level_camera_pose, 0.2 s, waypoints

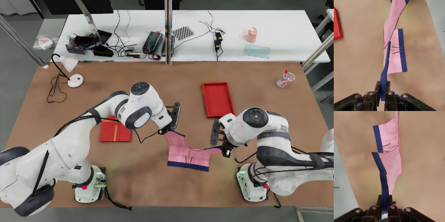R 273 856 230, -1 100 0, 27 0 96, 12. L 7 859 332, 30 95 -7, -22 -1 -98, 12. Camera 1271, 0 89 45, 100 0 0
R568714308499600500527500596012 L502715333530595493478499402012

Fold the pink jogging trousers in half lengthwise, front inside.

R568708307500600500518500598000 L500708325531595495486500401000
